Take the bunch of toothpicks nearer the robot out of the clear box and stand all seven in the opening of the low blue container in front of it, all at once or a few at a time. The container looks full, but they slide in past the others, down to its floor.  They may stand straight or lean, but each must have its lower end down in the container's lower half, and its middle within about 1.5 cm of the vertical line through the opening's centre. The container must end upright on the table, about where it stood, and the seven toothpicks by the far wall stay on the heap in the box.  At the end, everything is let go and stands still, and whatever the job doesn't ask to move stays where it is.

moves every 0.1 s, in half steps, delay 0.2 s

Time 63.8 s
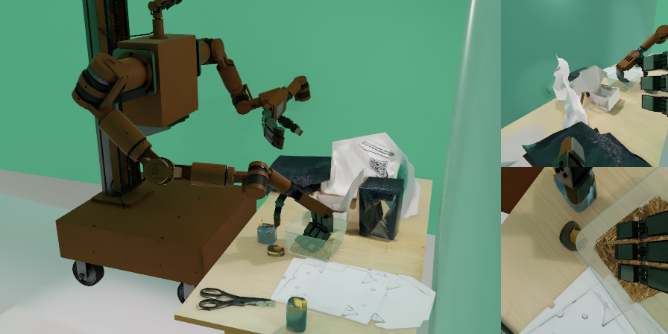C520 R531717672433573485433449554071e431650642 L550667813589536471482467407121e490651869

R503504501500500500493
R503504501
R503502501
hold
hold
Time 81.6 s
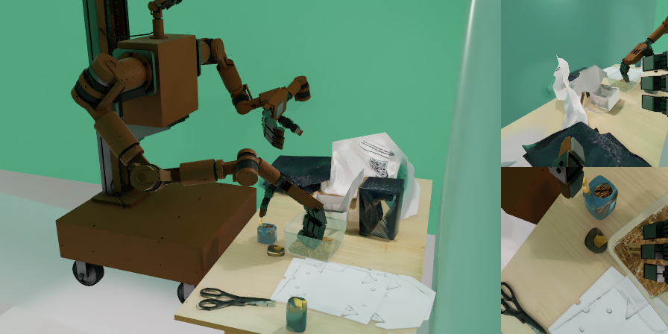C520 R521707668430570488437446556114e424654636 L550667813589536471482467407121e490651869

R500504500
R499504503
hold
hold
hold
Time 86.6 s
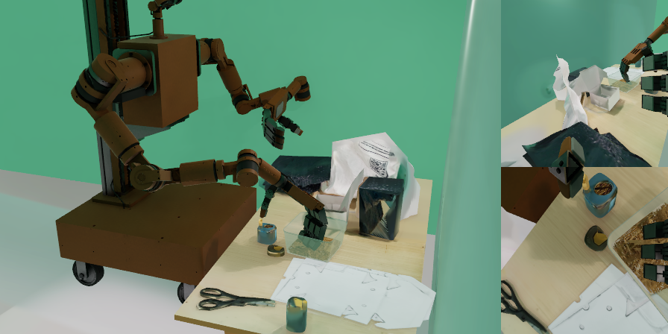C520 R521707667430570488437446556114e424654636 L550667813589536471482467407121e490651869

R500504500
hold
hold
hold
hold
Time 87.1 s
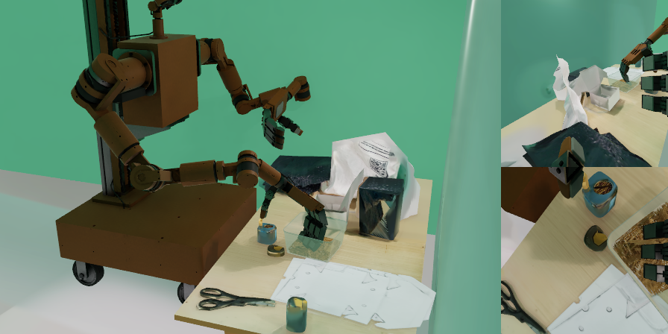C520 R521708667430570488437446556114e424654636 L550667813589536471482467407121e490651869

R500500494
R502500489
R504500488
R503500490499502498500
R505498492
R505500490
R501494496
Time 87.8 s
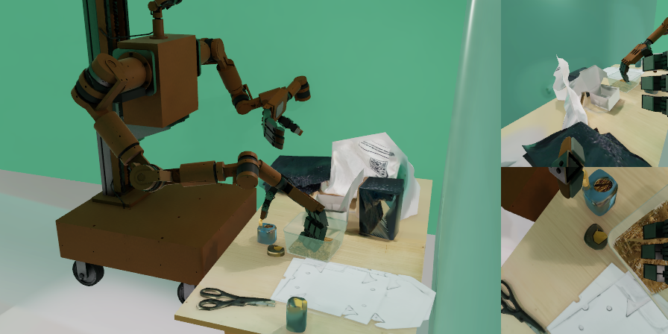C520 R522708666430570488437446556114e424654635 L550667813589536471482467407121e490651869

R499486498
R497490503
R498496507501500502500
R498500507
R496500508
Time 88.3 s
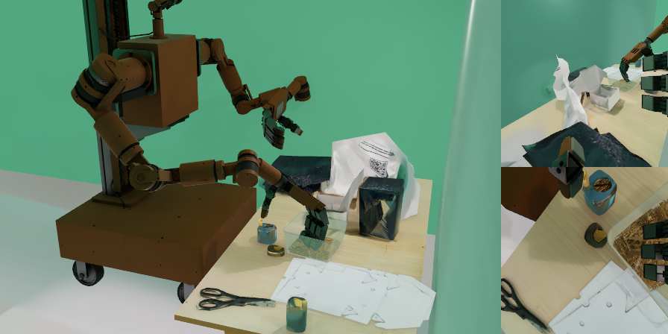C520 R522706665430571489437446556114e424653635 L550667813589536471482467407121e490651869

R498500507
R499500504
R498500505
R498500505
R499500504
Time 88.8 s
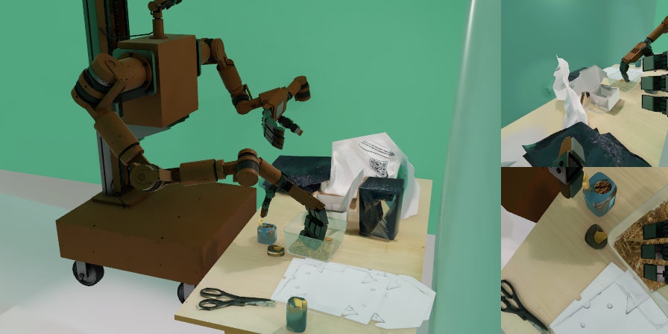C520 R522706666430570489437446556114e425653635 L550667813589536471482467407121e490651869

R501502502
R500504500
R500506500
R500504500
R500504500
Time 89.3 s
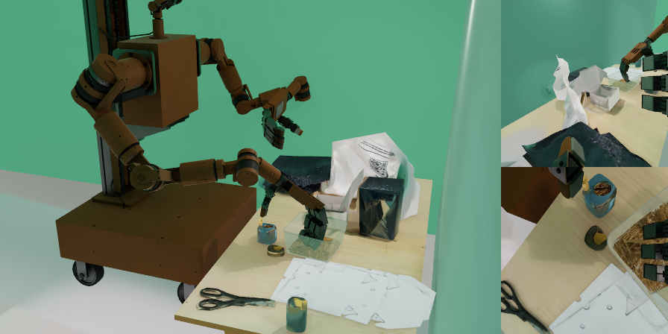C520 R521706666430570489437446556114e424654635 L550667813589536471482467407121e490651869

R500504500
R500506500
R500506500
hold
hold
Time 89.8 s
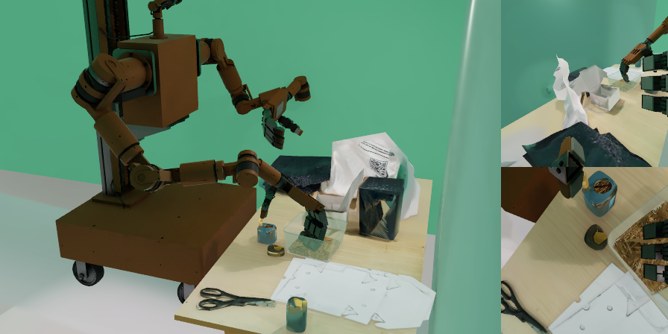C520 R521707666430570489437446556114e424654636 L550667813589536471482467407121e490651869

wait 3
R500502500497496499500
R500502500495494498500
R499500503
R499500503
R499502503
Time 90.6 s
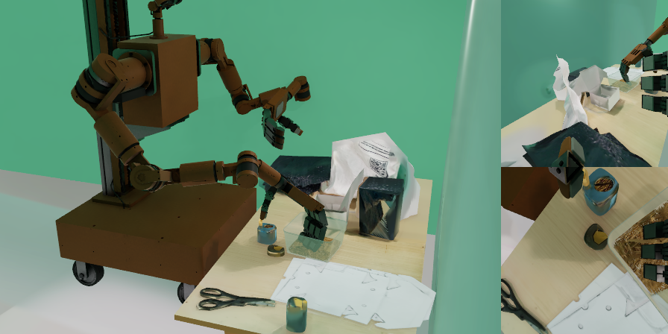C520 R521708666430570486436447556114e424654636 L550667813589536471482467407121e490651869

R499502504
R498502505
hold
hold
hold
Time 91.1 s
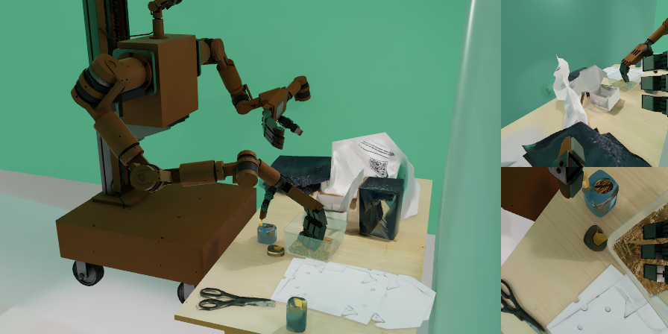C520 R521708667430570486436448556114e424654636 L550667813589536471482467407121e490651869

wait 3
R500504500
R500504500
R498504501
R498504501
R498504501
R500504500
R501504502
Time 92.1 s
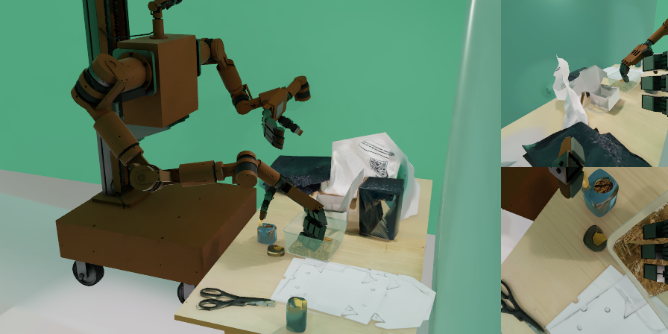C520 R521709668431571486435448556114e424654636 L550667813589536471482467407121e490651869

R501504502
hold
hold
hold
hold
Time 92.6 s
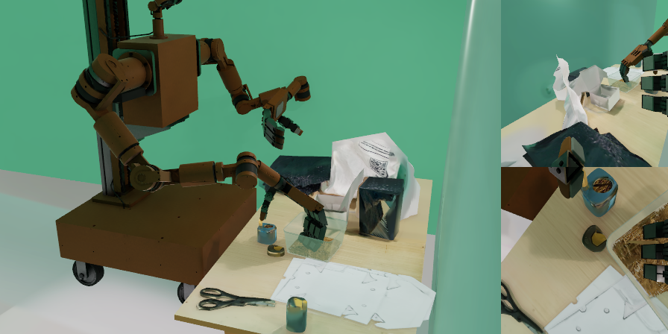C520 R521710668431571486435448556114e424654637 L550667813589536471482467407121e490651869

hold
R506504504500500500495
R513508506500500500495
R510506505
R510504503500500500494
R512504504500500500493
R512506504
